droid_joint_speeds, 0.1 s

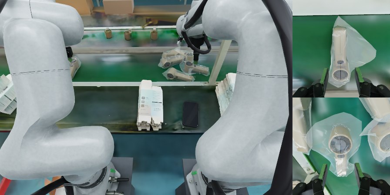R joints 2 37 -4 -95 -8 127 -71, 660 -268 75, -9 -15 -98, 97 -22 -6, 54. L joints 8 43 23 -88 -23 131 -139, 645 558 92, 8 1 -100, -2 100 0, 51. Camera -110 5 717, 59 4 -80, 3 -100 -3

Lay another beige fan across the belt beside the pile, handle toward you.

[-0.03, 0.22, -0.01, 0.02, -0.02, 0.18, 0.01, 0.38, 0.00, 0.00, 0.00, 0.00, 0.00, 0.00, 0.00, 0.41]
